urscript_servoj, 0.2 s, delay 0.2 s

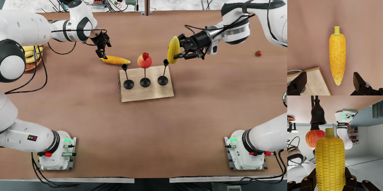R joints 10 10 8 -127 83 88 45, 380 -110 346, -42 91 -5, -91 -41 3, 53. L joints -12 20 -11 -117 -14 138 -93, 538 255 126, -5 -21 -98, 98 -18 -1, 89. Camera -102 16 1030, 36 2 -93, 0 -100 -2
servoj([0.1758, 0.1710, 0.1316, -2.2130, 1.4520, 1.5401, 0.7887]) # right
rq_move(105) # right
servoj([-0.2127, 0.3417, -0.1940, -2.0501, -0.2406, 2.4072, -1.6198]) # left
rq_move(0) # left

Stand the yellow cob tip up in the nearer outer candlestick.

servoj([0.1911, 0.2048, 0.1502, -2.1810, 1.5090, 1.5525, 0.7643]) # right
rq_move(219) # right
servoj([-0.2458, 0.3861, -0.1715, -2.0145, -0.1933, 2.4266, -1.6855]) # left
rq_move(1) # left
